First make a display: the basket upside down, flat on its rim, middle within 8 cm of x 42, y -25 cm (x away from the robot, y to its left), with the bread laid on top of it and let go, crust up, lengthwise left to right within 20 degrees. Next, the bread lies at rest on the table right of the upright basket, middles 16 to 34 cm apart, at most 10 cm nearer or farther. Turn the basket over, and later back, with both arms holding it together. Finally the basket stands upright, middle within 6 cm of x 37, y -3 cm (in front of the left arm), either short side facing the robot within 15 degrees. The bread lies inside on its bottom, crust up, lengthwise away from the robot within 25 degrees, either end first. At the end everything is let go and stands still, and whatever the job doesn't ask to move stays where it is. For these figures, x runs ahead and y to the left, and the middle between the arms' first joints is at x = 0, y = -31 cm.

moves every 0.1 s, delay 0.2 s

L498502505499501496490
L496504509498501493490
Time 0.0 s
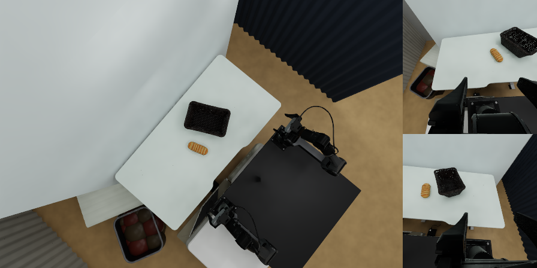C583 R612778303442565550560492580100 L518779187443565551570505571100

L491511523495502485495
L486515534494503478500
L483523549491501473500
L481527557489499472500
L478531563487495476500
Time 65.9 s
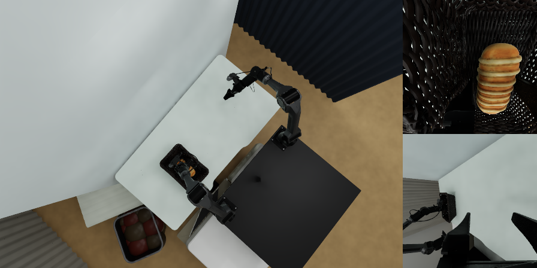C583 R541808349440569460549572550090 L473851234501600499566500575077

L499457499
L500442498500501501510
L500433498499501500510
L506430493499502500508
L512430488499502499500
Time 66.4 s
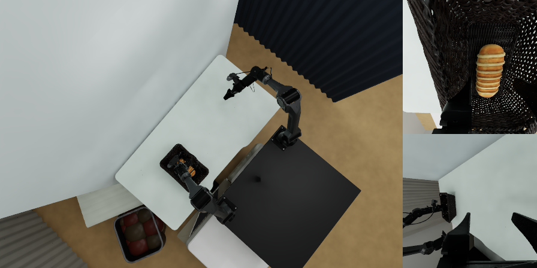C583 R541808349440569460549572550090 L472834234499600500566501575086

L527441474498503498500
L538450464497503496500
L542465461497503496500
L541475463497503496500
L531484473498503497500
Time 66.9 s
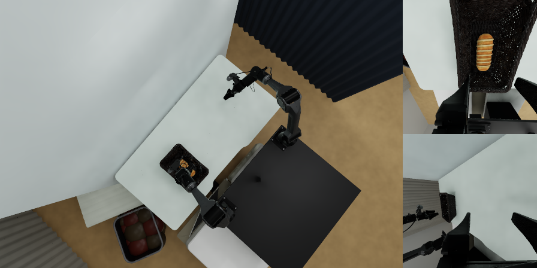C583 R541808349440569460549572550090 L481810224501600498566501575090

L523489481499503498500
L513493491500503499500
L508496496
L505497499
L505498499
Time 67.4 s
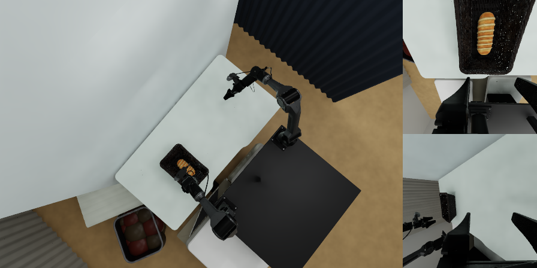C583 R541808349440569460549572550090 L489806217502600497567501574090

L504498500
L504498500
L503498500
L503498500
hold
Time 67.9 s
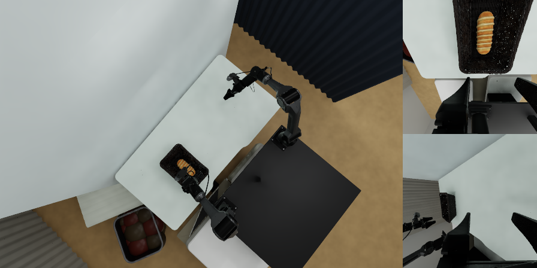C583 R541808349440569460549572550090 L490806217503600497568501573090

hold
hold
hold
hold
hold
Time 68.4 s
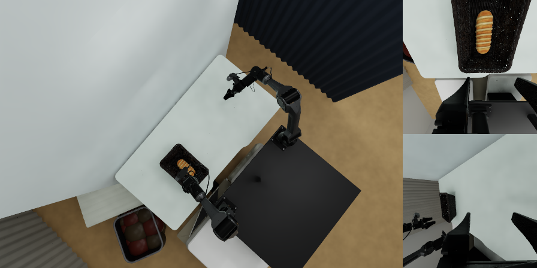C583 R541808349440569460549572550090 L490806217503600497569500573090

hold
hold
hold
hold
hold
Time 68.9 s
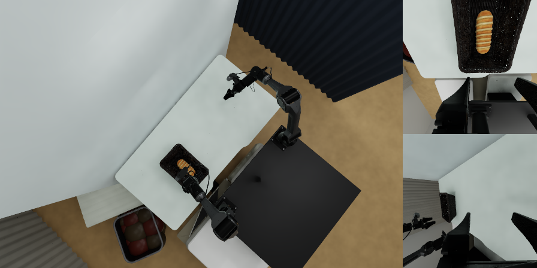C583 R541808349440569460549572550090 L490806217503600497569500573090

hold
hold
hold
hold
hold
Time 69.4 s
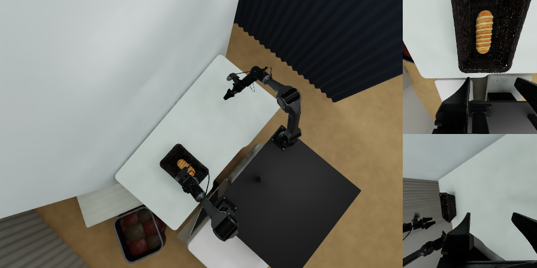C583 R541808349440569460549572550090 L490805217503600497569500573090

done
